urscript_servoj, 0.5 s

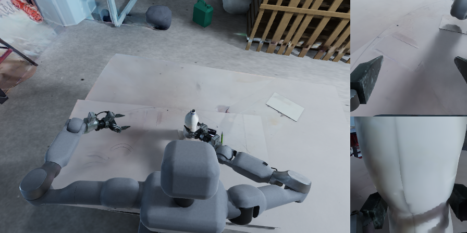R joints -18 28 -45 118 59 5 16, 507 -15 152, 71 68 -18, 69 -72 0, 68. L joints -32 2 77 -90 -67 -2 54, 469 368 178, 50 -72 -47, -82 -57 0, 87. Camera -164 33 1245, 55 3 -84, 9 -100 2
servoj([-0.3192, 0.4949, -0.7932, 2.0607, 1.0257, 0.0910, 0.2748]) # right
rq_move(60) # right
servoj([-0.5504, 0.0392, 1.3489, -1.5791, -1.1631, -0.0400, 0.9473]) # left
rq_move(2) # left

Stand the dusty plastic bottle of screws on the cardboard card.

servoj([-0.3366, 0.5387, -0.8178, 2.0158, 0.9916, 0.1114, 0.2684]) # right
rq_move(126) # right
rq_move(0) # left
